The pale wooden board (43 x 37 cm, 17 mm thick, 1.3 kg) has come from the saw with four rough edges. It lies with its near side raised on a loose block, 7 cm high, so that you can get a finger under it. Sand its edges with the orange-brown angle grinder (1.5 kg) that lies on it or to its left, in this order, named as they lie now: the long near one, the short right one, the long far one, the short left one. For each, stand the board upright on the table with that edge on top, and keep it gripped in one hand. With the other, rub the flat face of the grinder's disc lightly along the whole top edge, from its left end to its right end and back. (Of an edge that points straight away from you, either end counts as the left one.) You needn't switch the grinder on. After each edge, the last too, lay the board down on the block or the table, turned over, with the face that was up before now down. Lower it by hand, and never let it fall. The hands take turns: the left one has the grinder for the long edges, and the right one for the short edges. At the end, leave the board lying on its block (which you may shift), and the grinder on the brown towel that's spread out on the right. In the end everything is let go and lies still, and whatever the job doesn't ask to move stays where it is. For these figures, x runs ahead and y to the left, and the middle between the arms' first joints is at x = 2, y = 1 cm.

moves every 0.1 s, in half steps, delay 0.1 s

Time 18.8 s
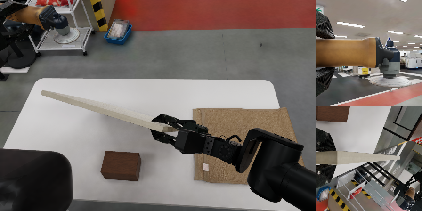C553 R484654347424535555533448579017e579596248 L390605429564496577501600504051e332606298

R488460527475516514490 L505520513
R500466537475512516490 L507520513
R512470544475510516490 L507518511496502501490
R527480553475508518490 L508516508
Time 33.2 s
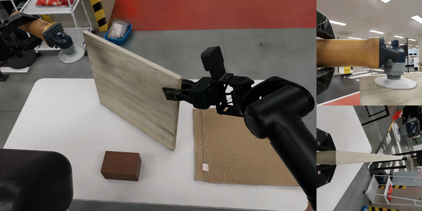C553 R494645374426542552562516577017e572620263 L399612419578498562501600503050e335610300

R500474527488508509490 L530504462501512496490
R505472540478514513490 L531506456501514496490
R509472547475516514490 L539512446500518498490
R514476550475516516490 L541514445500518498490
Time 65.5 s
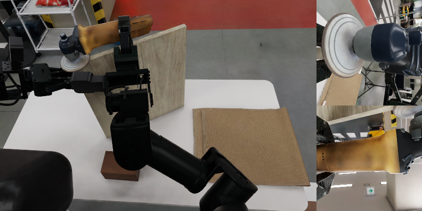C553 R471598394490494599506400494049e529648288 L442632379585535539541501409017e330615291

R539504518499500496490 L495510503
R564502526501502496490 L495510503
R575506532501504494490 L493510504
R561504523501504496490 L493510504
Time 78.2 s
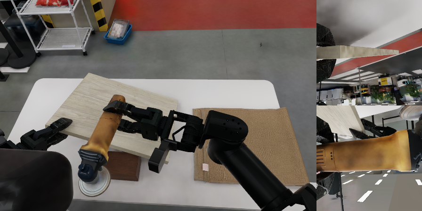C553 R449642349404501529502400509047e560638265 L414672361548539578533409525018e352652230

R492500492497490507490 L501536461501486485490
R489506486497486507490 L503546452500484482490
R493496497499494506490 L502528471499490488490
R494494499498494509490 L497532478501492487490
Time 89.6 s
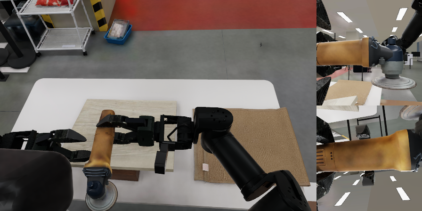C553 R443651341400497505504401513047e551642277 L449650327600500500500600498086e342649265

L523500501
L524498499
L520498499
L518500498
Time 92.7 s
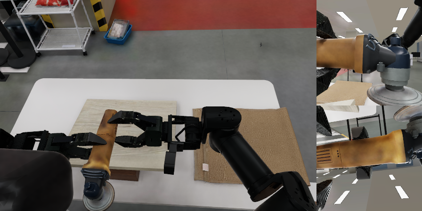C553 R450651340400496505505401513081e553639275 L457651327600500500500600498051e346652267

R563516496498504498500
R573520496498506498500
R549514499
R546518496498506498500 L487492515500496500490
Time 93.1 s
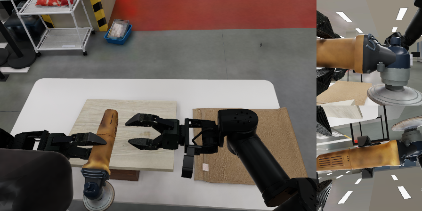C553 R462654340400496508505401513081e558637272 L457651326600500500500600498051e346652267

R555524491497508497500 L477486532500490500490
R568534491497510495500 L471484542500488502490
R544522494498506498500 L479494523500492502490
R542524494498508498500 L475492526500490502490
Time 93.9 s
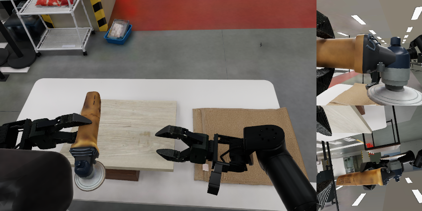C553 R483664336402500520503401517081e565632260 L446643340599499515501600499051e341648266

R554534492497510497473e520478479 L465490543498486502490
R558544485495512495479 L453484556498482500490
R539530491495508497492 L467492536498488502490
R539534491495508497500 L469494536498488502490
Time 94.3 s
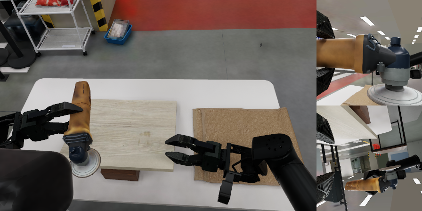C553 R492671335404502527503402518056e568629256 L439639348597499524502600499051e339646266

R550540493497512497500 L463488543500486502490
R557550491495514495500 L457482553500484502490
R537532493496508499500 L467492536500488502490
R530540497498508498500 L468490538500488502490
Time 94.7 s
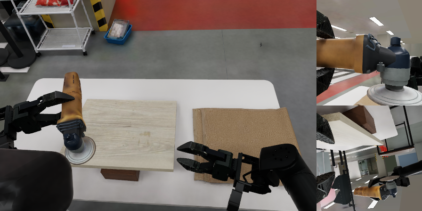C553 R502678333406505534502402521055e569629253 L433635356595499532502600500051e337644266

R531554499497510497500 L461486546500486502490
R534566496495512497500 L452482558500482502490
R522542497496508499500 L468488538500488502490
R497544505 L467486536500488502490
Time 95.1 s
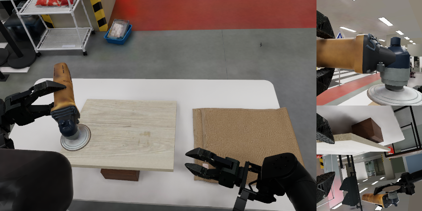C553 R508688333409507540502403522055e567632253 L426632365591498541502600500051e336643266

R483558514500504500500 L459484546500486502490
R473566516 L450476559500482502490
R484540510498502500500 L468486538501488504490
R494510508 L467486536501488504490
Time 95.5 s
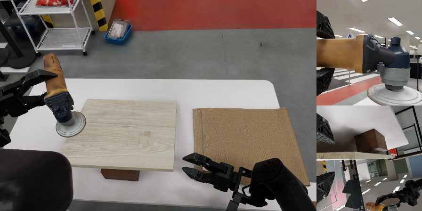C553 R505700334409508542502403523055e563637256 L419628373587498549502600500051e335642267

L460482548500484502490
L448474561502480502490
L465484537500488502490
L467486534500490502490
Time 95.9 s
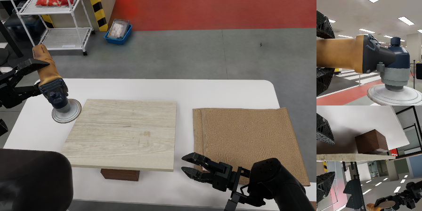C553 R505700335410508542502403524055e562638257 L412624382582498557502600501051e335641269

L459480546500486502490
L446474562500480502490
L465484537501488504490
L467484536503488503490
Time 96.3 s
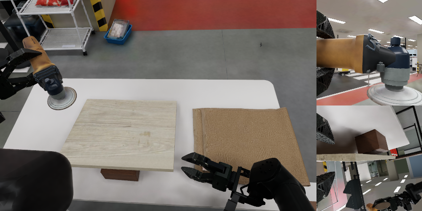C553 R505700335410508542502403524055e562638257 L406620390576498564502600500051e335640271

L457480547500486502490
L446476560500480502490
L467486536501488504490
L471486533501490504490
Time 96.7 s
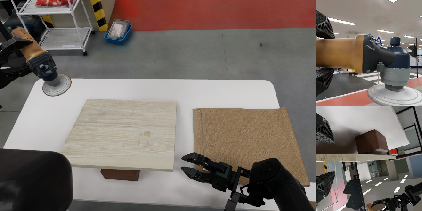C553 R505700335410508542502403524055e562638257 L398616398570498571502600501051e335639274

L459482546501486504490
L446474560500480502490
L465484537500488502490
L469484534501490504490
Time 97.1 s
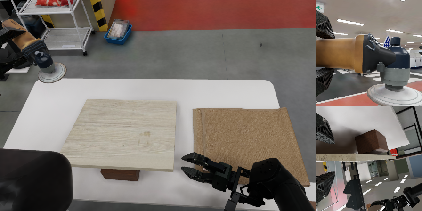C553 R505700335410508542502403524055e562638257 L391612406563498577502600501051e336638278

L460482548501484504490
L446472560502480502490
L467482534500488502490
L469482534501488504490
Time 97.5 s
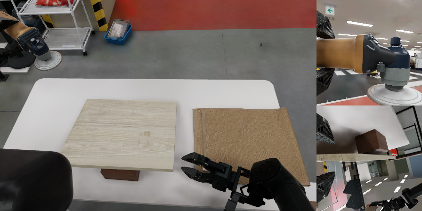C553 R505700335410508542502403524055e562638257 L385608415556497583502600502051e337636282

L459478546501484504490
L449472553502482502490
L463480535500488502490
L472484529501490504490e498484517
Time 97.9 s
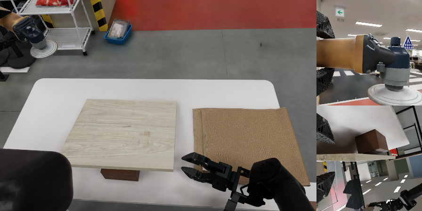C553 R505700335410508542502403524055e562638257 L378605423549497587502600502051e338635286

L474484529501490504490
L469482528501490504490
L472482523503492503490
L477488518501492504490
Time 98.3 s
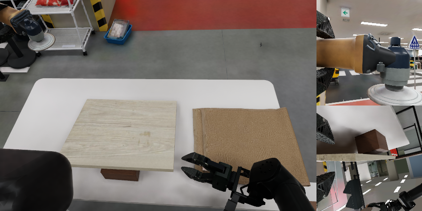C553 R505700335410508542502403524055e562638257 L374602427544497590502600502051e338633289

L481492515500494502490
L483490514500494502490
L483490514501494504490
L481490515501494504490
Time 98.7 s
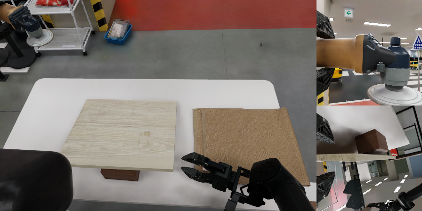C553 R505700335410508542502403524055e562638257 L372601430542497591502600502051e339632291

L480490513501494504490
L484492510
L489494505
L490498502
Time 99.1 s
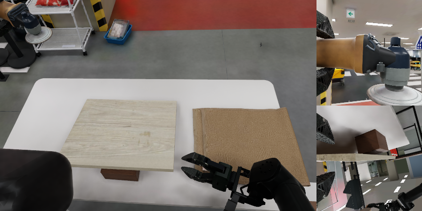C553 R505700335410508542502403524055e562638257 L371600432540497592502600503051e339632292

L490498502
L490498502
L490498502
L492496502
L494494501
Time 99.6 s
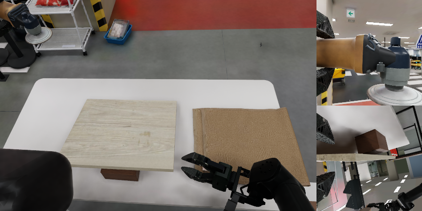C553 R505700335410508542502403524055e562638257 L370601432539498592500600502051e339632292

L496496501
L496498501
hold
hold
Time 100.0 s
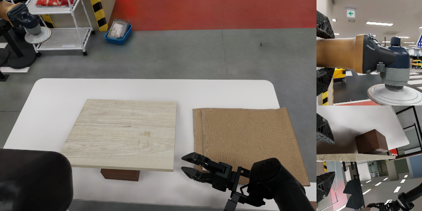C553 R505700335410508542502403524055e562638257 L370600432539498592500600503051e339632292

hold
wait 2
R479502507
R458506516
R445504521
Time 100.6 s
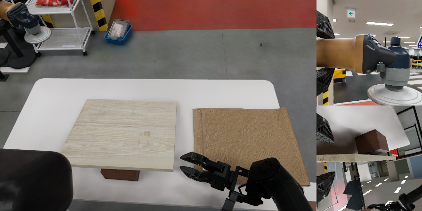C553 R502701336410509542502403524055e561639257 L370600432539498592500600503051e339631292

R450502522
R457498520
R476498514
R482498510
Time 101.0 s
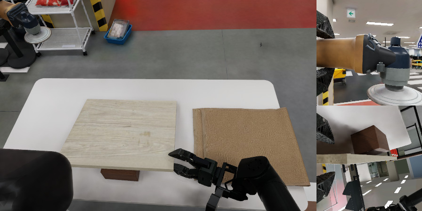C553 R493702340410508542502403524055e558643259 L370600432539498592500600503051e339631292

R480500511
R480500511
R481500508
R485500507
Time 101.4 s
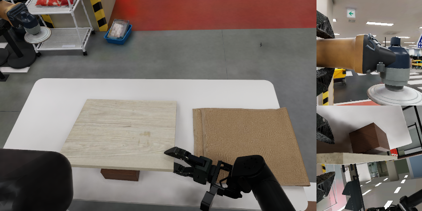C553 R490702342410508542502403524055e556644259 L370600432539498592500600503051e339631292

R485500507
R485498507
R485500506
R490500502
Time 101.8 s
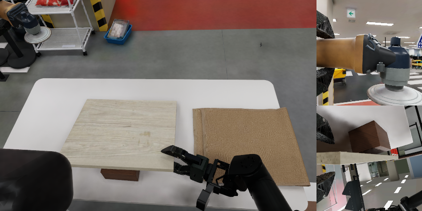C553 R487702343410508542502403524055e555645260 L370600432539498592500600503051e339631292

R494498501500500500460
R498500500500500498460
R500500500500500500460
R502500500500502500473
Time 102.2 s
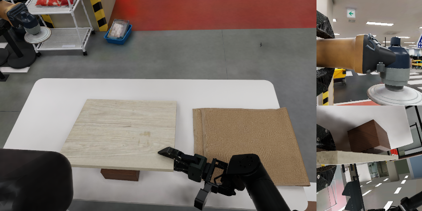C553 R486702344410509542502403524022e555645260 L370600432539498592500600503051e339631292

R502500500500502500484
R502500500500500500484
R502500500500500500484
hold
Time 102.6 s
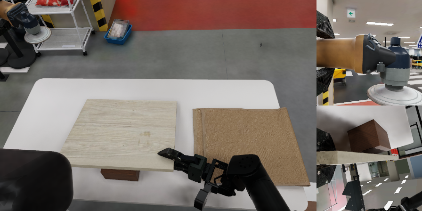C553 R486702344410508542502403524017e555645260 L370600432539498592500600503051e339631292

hold
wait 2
R500472508489500498490 L502502502
R500444516479500499490 L503504503
R502452516487500499490 L503504503500498498490
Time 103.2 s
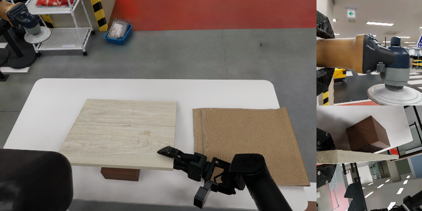C553 R486698344410511542502405531018e556644259 L370600432539497592500600503051e339631293

R497454513487502499490 L507506503
R489440515479502499490 L509508502
R489436517479502499490 L509512504
R480438511479506499490 L510512506498498500490
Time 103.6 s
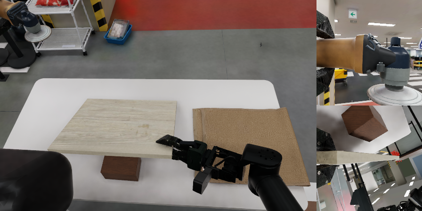C553 R485687348411517542503410543017e561639256 L369600433538497593501600503051e340632293

R472436504477508499490 L510512506
R471444498480506501490 L511508502
R467446497480508503490 L513510503500498498490
R460440497478512503490 L512510506
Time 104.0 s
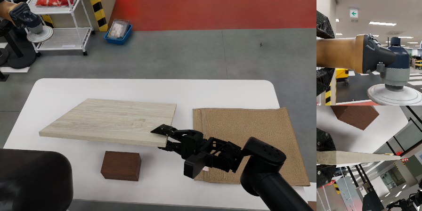C553 R481675350414524545507419558017e567632251 L370601434536497593501600503051e341633293

R466452495484508502490 L513512503
R464450496482510502490 L511512504498500500490
R457440500477516505490 L510514508498498500490
R466458495486508503490e503494493 L510512506
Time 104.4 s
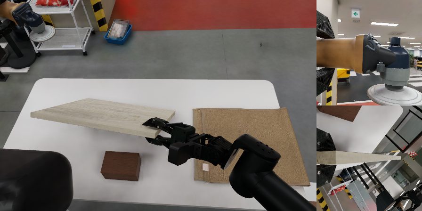C553 R475665351418530549516430569017e571626249 L371603435534497594501600503051e342634294

R469460499487508505490e497506497 L512510506500498498490
R462448505478516509490 L510510508
R461444509474518510490 L514512507498496500490
R466446514476518512490 L516514509
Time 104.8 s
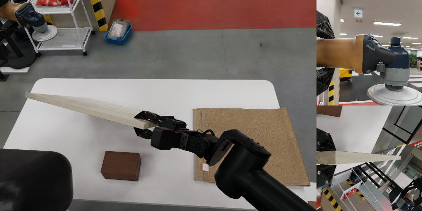C553 R469657353423534554528443577017e571626249 L371604437532497595502600502051e344635294

R476450520476516512490 L516514509498498498490
R483452526475516514490 L517514511500498498490
R496458538475512516490 L513516511500496498490
R508462545475510518490 L513514511500496498490
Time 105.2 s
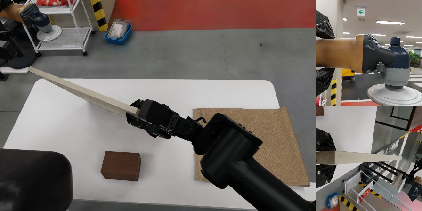C553 R466649358427539556543463582017e568630255 L373607439529498596503600502051e346636295

R522472552476508520490 L512512509498496500490
R531482552480504519490 L512510508
R527486547485502516490 L513508505500498500490
R524490540491500512490 L513508505
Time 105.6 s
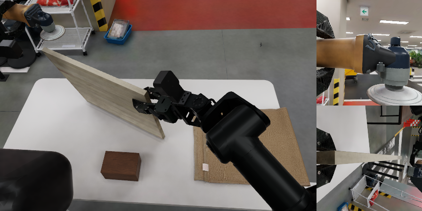C553 R472647368425540553551484584017e564634262 L373608441526498597504600501051e348637296

R520494532492500510490 L513506503
R518496527494500510490 L511506502
R516498523495500507490 L509504502500500500490
R515502519495500505490 L509504502
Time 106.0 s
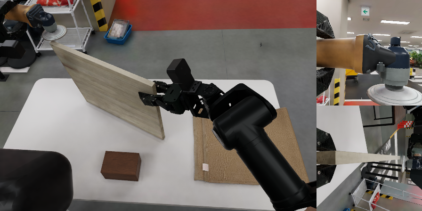C553 R476646373422538550552493585017e563634266 L374609442525498597504600501051e349638297

R512504516 L511504502
R511504514497502503490e491510506 L509504502
R511506514497502503490e489510507 L509504502500498500490
R514508515495502503490 L509504502
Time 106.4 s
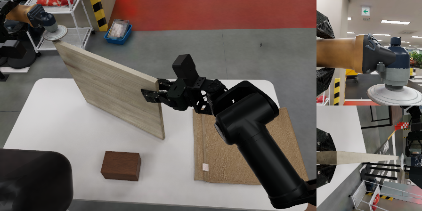C553 R478646375421536549551497586017e562635267 L374610442524498597504600501051e349638297

R513508513 L512502499
R508508508 L514502497
R505508505 L512500497
R505508503 L512502497
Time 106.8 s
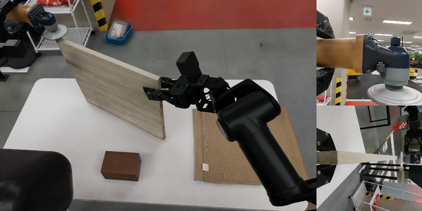C553 R479646377420536548551499586017e561635268 L374610442523497597505600501051e350638297

R505508503 L508504498
R505508503 L506504499
R505508503
R505508503
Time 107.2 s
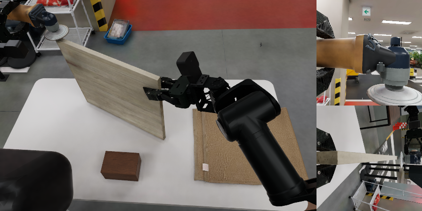C553 R479646377420536548551499586017e561635268 L375610442524497597504600502051e350638297

R505508503
R505508503
R505508503
R505508503 L498506502
R505508503 L497512503498500500490
R505508503 L497512503
R505508503 L495512503
R505508503 L495514503498498500490
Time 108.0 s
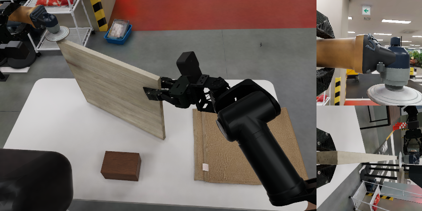C553 R479646377420536548551499586017e561635268 L375611442524498597504600501051e350639297

R505508503 L494512501
R505508503 L498514500
R505508503 L500514500
R505508503 L498510500
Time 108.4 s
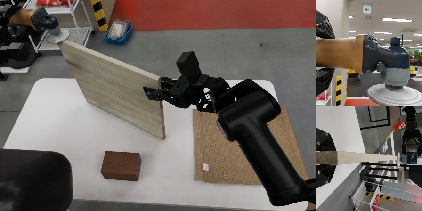C553 R479646377420536548551499586017e561635268 L375614442523499597504600500051e350639297

R505508503 L498512500
R505508503 L500500500
R505508503
R505508503
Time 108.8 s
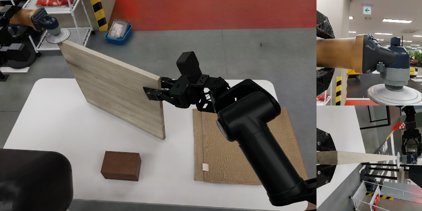C553 R479646377420536548551499586017e561635268 L375614442523498597504600501051e350639297

R505508503
R505508503
R505508503
R505508503 L500504500
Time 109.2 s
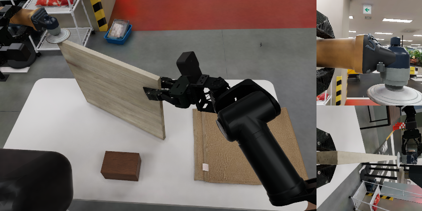C553 R479646377420536548551499586017e561635268 L375614442523499597504600500051e350639296

R505508503 L498506500502500500490
R505508503 L516504490
R505508503 L534504478
R505508503 L560504466500502502490
R503508503 L571502461
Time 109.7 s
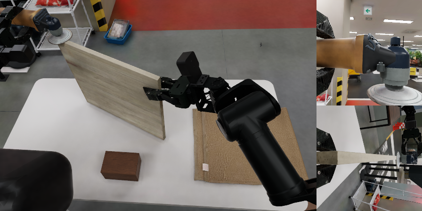C553 R479646377420536548551499586017e561635268 L378614440522498597504600501051e351642295

R503508503 L551502472
R503508503 L549502472500500502490
R503508503 L554506467
R503508503 L553502471
